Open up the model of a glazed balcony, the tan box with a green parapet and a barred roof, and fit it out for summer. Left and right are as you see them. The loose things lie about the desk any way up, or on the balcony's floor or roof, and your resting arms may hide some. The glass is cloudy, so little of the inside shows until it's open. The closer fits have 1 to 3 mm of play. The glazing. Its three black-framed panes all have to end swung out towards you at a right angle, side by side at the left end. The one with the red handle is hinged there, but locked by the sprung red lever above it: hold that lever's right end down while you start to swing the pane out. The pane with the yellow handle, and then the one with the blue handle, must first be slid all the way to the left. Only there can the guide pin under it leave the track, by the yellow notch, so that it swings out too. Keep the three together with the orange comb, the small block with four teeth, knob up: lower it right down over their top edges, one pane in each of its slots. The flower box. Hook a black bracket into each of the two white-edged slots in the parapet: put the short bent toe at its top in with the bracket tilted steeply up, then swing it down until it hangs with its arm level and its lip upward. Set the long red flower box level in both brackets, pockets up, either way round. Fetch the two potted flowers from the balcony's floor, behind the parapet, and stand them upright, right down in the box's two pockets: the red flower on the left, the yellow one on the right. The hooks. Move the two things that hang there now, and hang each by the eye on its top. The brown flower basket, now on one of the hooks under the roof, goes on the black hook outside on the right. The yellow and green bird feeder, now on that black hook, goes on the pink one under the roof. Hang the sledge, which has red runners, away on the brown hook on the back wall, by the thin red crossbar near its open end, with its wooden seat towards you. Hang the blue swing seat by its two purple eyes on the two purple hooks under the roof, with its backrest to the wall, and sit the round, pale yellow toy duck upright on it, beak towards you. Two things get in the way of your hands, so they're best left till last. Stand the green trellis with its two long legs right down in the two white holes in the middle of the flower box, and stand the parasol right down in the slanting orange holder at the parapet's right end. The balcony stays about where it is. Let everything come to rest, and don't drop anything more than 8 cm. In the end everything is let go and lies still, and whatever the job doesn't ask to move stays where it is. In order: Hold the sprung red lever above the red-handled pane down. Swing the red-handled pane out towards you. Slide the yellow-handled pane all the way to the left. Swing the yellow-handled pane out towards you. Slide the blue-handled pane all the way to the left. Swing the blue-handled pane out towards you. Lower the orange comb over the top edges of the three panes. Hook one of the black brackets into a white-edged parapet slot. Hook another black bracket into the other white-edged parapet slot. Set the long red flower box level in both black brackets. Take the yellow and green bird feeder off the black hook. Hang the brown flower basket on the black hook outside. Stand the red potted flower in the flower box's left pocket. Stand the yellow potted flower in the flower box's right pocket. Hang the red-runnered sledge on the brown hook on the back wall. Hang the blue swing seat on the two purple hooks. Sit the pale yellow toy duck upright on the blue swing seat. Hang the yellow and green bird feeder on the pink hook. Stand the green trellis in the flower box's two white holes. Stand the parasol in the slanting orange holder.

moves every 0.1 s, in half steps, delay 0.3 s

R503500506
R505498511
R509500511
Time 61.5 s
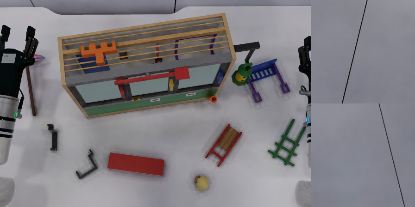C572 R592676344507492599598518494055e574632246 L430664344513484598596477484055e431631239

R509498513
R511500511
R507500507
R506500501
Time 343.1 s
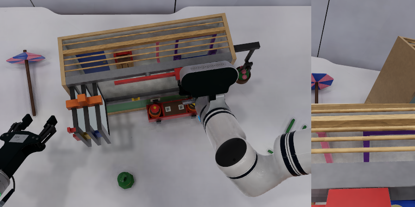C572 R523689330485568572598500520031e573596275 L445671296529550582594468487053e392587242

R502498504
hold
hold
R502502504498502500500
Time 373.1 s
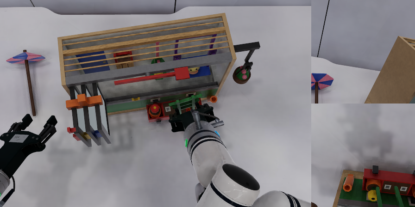C572 R518682306492582557404510473037e572633244 L445671296529550582594468487053e392587242

R497510510500504502490
R491514507500504504490
R489514505499504506490e508486519
R492514503499504506490e511482525
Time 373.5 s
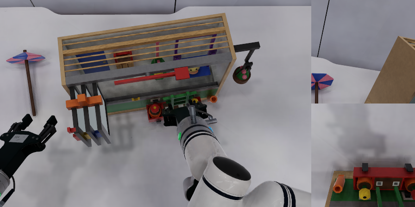C572 R515683308491582557402504479037e572631249 L445671296529550582594468487053e392587242

R501506510
R502502504
hold
hold
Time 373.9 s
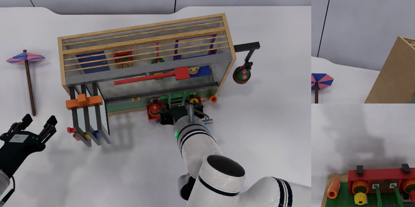C572 R513685309489581557402500482037e573629251 L445671296529550582594468487053e392587242

hold
Re505482523
Re511464544
R501496506
R502498504
hold
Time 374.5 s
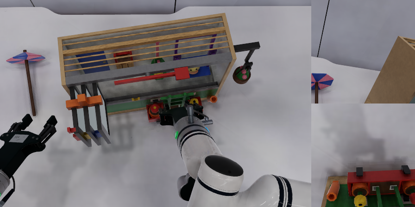C572 R513686309489582557402499482037e574628253 L445671296529550582594468487053e392587242

R498504496
hold
hold
hold
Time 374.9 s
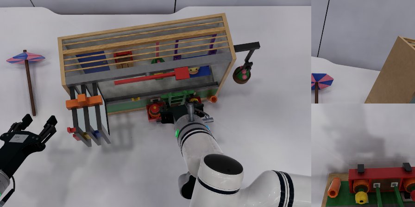C572 R513685309489581557402500482037e574625256 L445671296529550582594468487053e392587242

hold
hold
hold
R500504500
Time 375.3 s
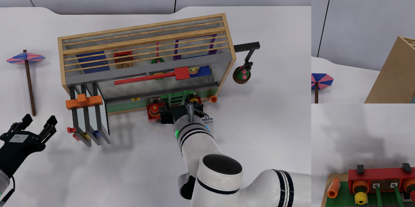C572 R513685309489581557402500482037e574625256 L445671296529550582594468487053e392587242

R500508502498502498490
R500508502
R496506498
R496506498
R496508498e505490509
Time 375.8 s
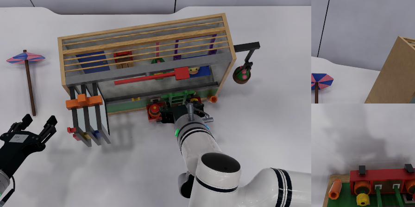C572 R514686310491582557402501483037e574624257 L445671296529550582594468487053e392587242

R498508498e505490511
R500506500
R500510502
R500512502
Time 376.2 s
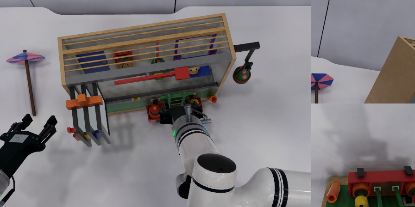C572 R513688310491582557401501483037e574624257 L445671296529550582594468487053e392587242

R500514502
R498514500
R498512498e503492506
R498510498e503492508
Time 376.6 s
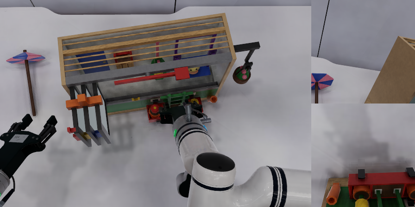C572 R513690310491582557402501482037e574623258 L445671296529550582594468487053e392587242

R500504502
R500504498
R500500500
hold
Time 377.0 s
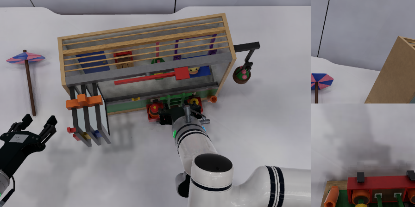C572 R513691310491582557402501483037e574623259 L445671296529550582594468487053e392587242

hold
hold
hold
R500500500500500500514 L490514515500498502500
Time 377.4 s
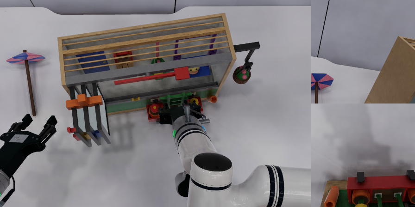C572 R513691310491582557402501483037e574623259 L445671296529550582594468487053e392587242

R500500500500500500514 L480528532500494502500
R500500500500500500511 L473538543500492504495
L473544547498492504495
L470544549498492504500
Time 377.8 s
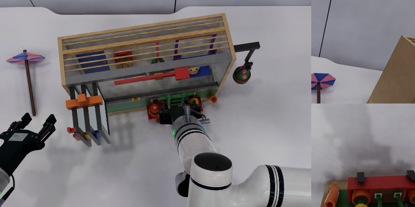C572 R513691310491582557402501483043e574623259 L443673298527551582594468488053e393588243

R500496498 L470542549500494504491
R500494496 L470544549500492504491
R501492494e503488510 L470546549498492504494
R500494496e503488512 L482532532
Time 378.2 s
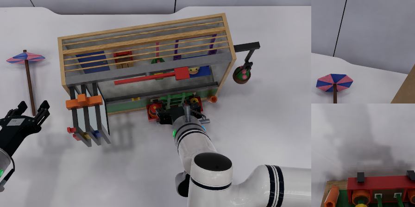C572 R513691310491582557402501483049e574622259 L436682308521552583595471495048e396591246

R502490496 L480530532500494502492
R503486492 L473538541500492504492
R503486490 L469544547500490504495
R501490494 L480530532500494502500e512526499
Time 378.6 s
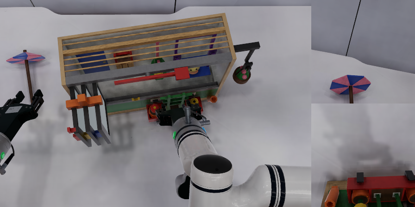C572 R513690309491582557402501483049e574621260 L430689316515553583596473500040e399596248

R514490498502500502500 L482532532500494502500
R527490497504498502500 L473542539498494504500
R539490496506500503500 L471546545498492502500
R552492500508500505500 L485538543
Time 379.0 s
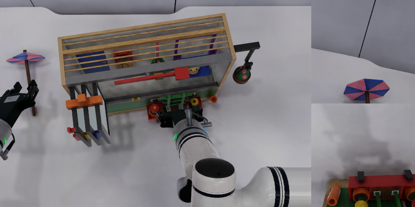C572 R513688308490582557402501482049e575621260 L424696324509554584597475505033e402601249

R568496504508498505500e587482476 L496534538500498502500
R568498506506498503500 L503524528
R568496508508498505500 L507512513
R572496506509498507500 L506502503
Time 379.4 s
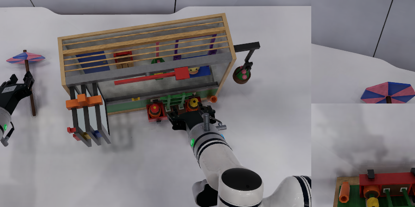C572 R521686307487579560402498480049e585620257 L418704333504555584597477510033e407607250

R582498505509498505500
R582498503510498503500
R582498503508498505500
R580500501508498505500
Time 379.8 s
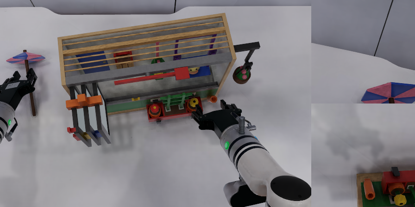C572 R533685308482575564403495478049e601615250 L419706335504555584597477510033e410610251

R576498503508498503500
R566500499506498503500
R554500500506498503500
R544502499
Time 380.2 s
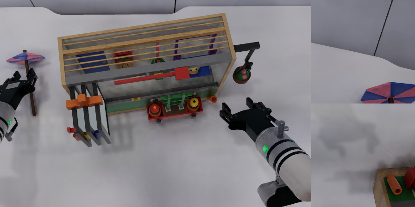C572 R547684309477570568403492475049e614608239 L419706335504555584597477510033e410610251

R532502498502500500500
R524500501
R520502498502500502500
R518500500
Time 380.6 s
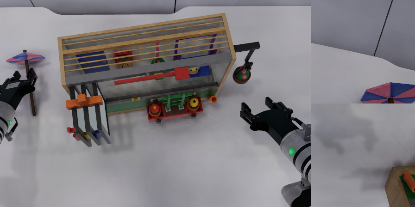C572 R557684310475567570404491474049e620603231 L419706335504555584597477510033e410610251

R519502496502500500500
R516500500
R518502498502498500500
R512500499
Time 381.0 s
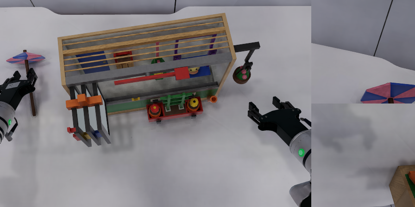C572 R560684310474565571404490474049e621602227 L419706335504555584597477510033e410610251

R508504497
hold
hold
hold
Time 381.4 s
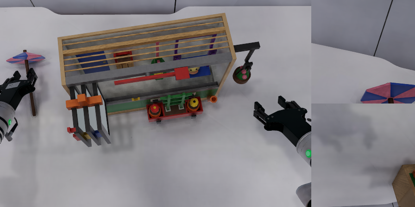C572 R563684310473564572404491473049e622602225 L419706335504555584597477510033e410610251

hold
L500502502
L502504504500500498500
L502504504
L502506502500502498500
L502506504
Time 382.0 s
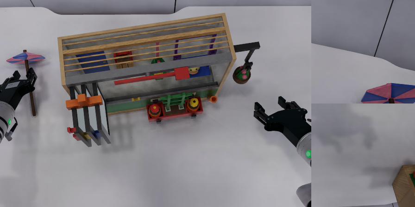C572 R563684310473564572404491473049e622602224 L419706336504554584597477510033e410610251

L502508502
L502510502
L502508504
L503508506
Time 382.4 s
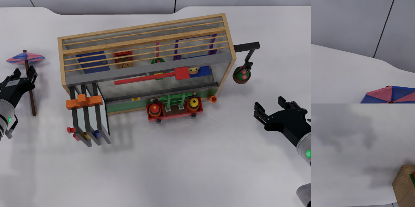C572 R563684310473564572404491473049e622602224 L419706337505554584596476510033e411611251

L503508506
L503510508
L503510506
L505510507
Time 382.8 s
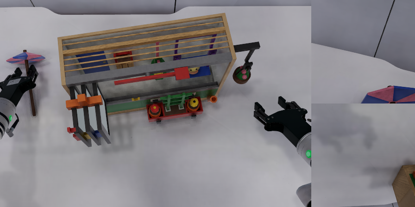C572 R563684310473564572404491473049e622602224 L419708338505554584596475510033e413613251

L503510508
L504506504
L504504500
L502502498500500500467
